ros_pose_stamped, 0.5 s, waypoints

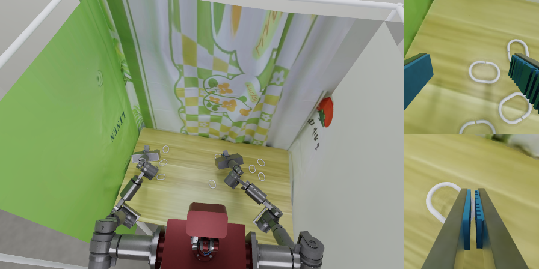R 583 -87 55, 64 21 -74, 32 -95 0, 4. L 562 360 83, 63 10 -77, 17 -99 1, 74. Camera -97 14 1341, 54 3 -84, 7 -100 1
right_pose: {position: {x: 0.5834, y: -0.0866, z: 0.0546}, orientation: {x: -0.920, y: -0.151, z: -0.357, w: 0.057}}
right_gripper: {position: 0.0038}
left_pose: {position: {x: 0.5622, y: 0.3602, z: 0.0827}, orientation: {x: -0.937, y: -0.082, z: -0.338, w: 0.026}}
left_gripper: {position: 0.0735}

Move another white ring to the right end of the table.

right_pose: {position: {x: 0.5890, y: -0.1042, z: 0.0569}, orientation: {x: -0.923, y: -0.129, z: -0.359, w: 0.049}}
right_gripper: {position: 0.0000}
left_pose: {position: {x: 0.5621, y: 0.3601, z: 0.0828}, orientation: {x: -0.937, y: -0.081, z: -0.338, w: 0.026}}
